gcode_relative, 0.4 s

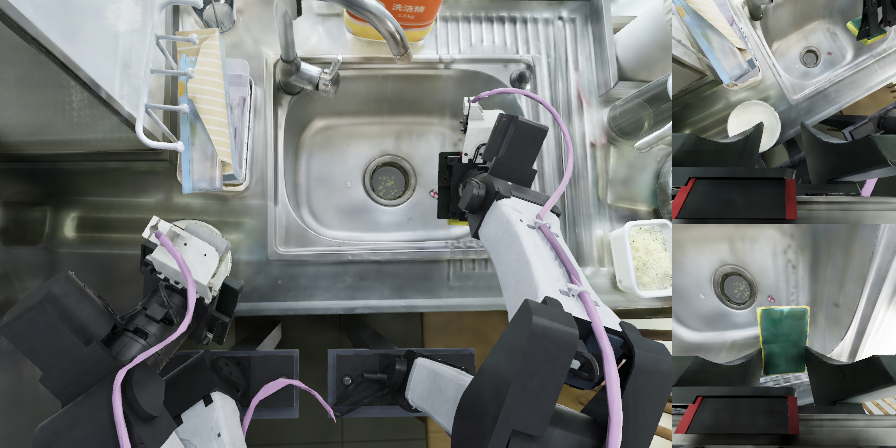R 274 -248 0, 35 -18 -92, -4 -98 18, 61. L 154 124 142, 66 -38 -65, -47 -88 3, 59. Camera 141 0 698, 13 -5 -99, 0 -100 5

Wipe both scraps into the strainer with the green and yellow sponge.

T1 G91 G1 X-1.0 Y7.9 Z-54.8 A-6.3 B6.1 C-5.9 S48.3
T2 G91 G1 X-0.2 Y0.4 Z-0.6 A-0.1 B0.3 C0.0 S59.6
